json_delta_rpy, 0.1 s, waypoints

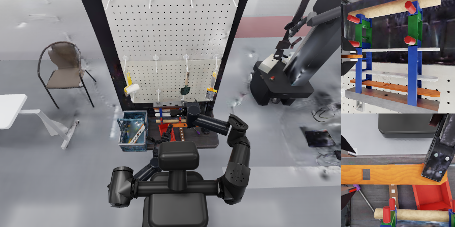R 497 -102 256, 0 0 -100, 100 3 0, 45. L 491 25 239, 95 -32 0, 0 0 100, 5. Camera -156 18 1342, 57 1 -82, 0 -100 -1

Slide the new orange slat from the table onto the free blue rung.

{"right": {"position": {"x": -0.1, "y": -4.6, "z": 20.2}, "rotation": {"roll": -0.2, "pitch": 0.2, "yaw": -0.6}, "grip": 0.43}, "left": {"position": {"x": -0.3, "y": -1.0, "z": -0.2}, "rotation": {"roll": 0.2, "pitch": -0.2, "yaw": -0.2}, "grip": 0.00}}
